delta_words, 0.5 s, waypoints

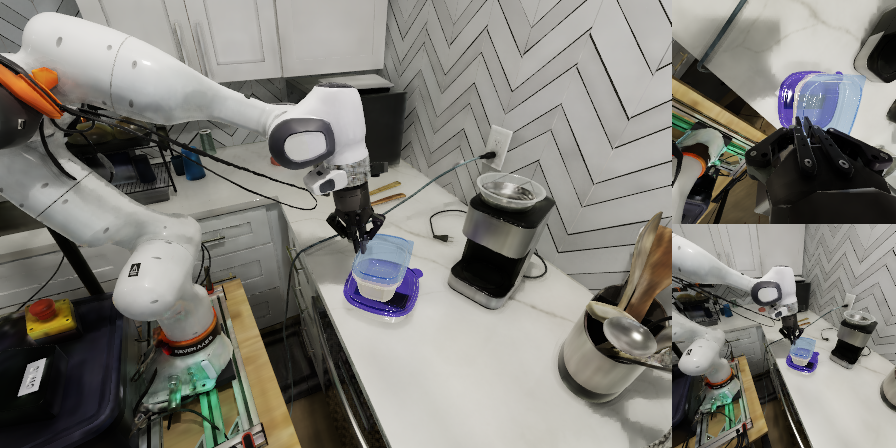R 47 439 530, 15 99 -6, 92 -16 -36, 11. Camera 593, -1 58 82, 100 2 0

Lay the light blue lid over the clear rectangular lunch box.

R left 1 down 16 away 5 tipaway 0 close 8
